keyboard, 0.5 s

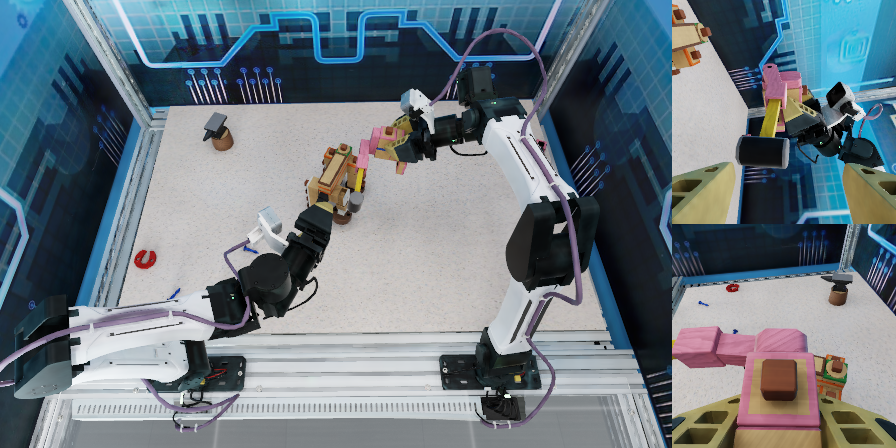R 98 661 566, -92 38 11, 14 4 99, 31. L -33 650 385, 45 3 89, 17 -98 -5, 59. Camera 933, -2 87 49, 100 2 0

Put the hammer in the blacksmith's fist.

R> a17 f9 w47 i1 e12 l6 x14 L> d13 f31 w45 k6 q3 l2
